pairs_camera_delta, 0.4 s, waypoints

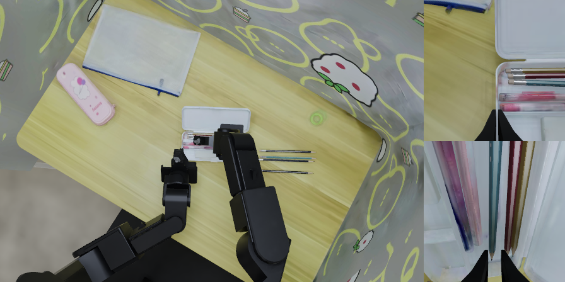R 74 3 1259, 24 -1 97, 6 -100 -3, 12. L -91 34 1257, 2 -73 68, 100 4 1, 2. Camera 1278, 0 -10 -99

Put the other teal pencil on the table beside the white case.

R: position x=+0 y=+3 z=+12 rotation rx=-0.3 ry=+0.4 rz=-0.2 grip=-1 | L: position x=-1 y=+1 z=+2 rotation rx=+0.0 ry=+0.1 rz=+0.0 grip=-2
